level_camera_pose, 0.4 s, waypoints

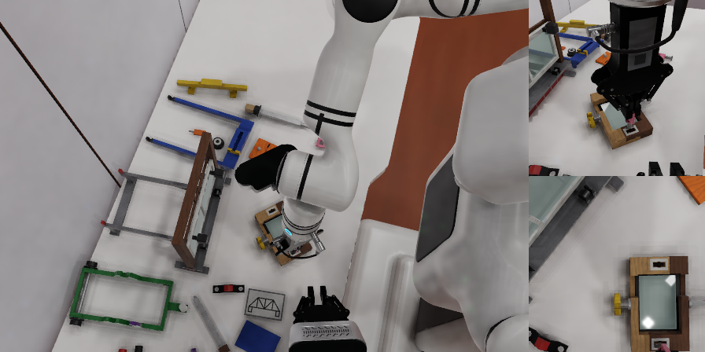R 54 885 221, 0 100 0, 88 0 47, 5. L 90 884 137, -3 64 77, 100 0 4, 14. Camera 949, 0 93 37, 100 0 0
R513721305500600500588500547005 L522721284497564577600500504014

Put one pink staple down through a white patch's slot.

R514723305499600500589500546000
